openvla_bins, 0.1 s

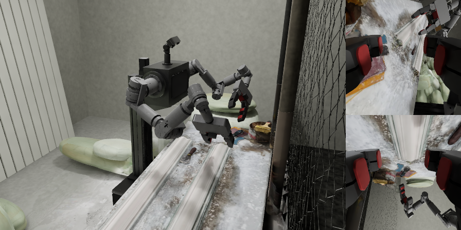R 266 151 1721, 31 45 84, -90 -14 41, 106. L 430 -12 2062, -36 64 -68, -61 -71 -35, 106. Base. Head 8 52. Camera 853, 0 -94 -34

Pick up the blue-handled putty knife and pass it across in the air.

128 128 128 128 128 128 255 127 131 130 124 136 123 255 128 128 128 128 128
